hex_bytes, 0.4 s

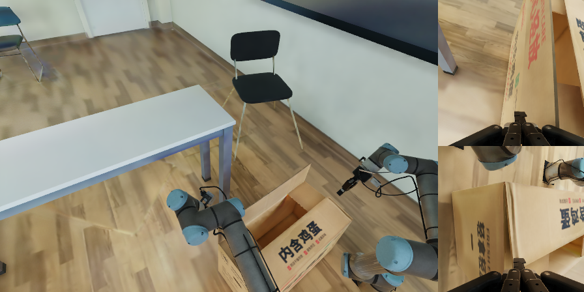R 616 1035 740, -61 75 -26, -61 -65 -46, 0. L -8 986 547, 46 87 18, 66 -20 -72, 0. Camera 1442, 0 69 72, 100 0 0

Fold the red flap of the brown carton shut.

88B8B183385B7F580DFFD83291686A800800800FED
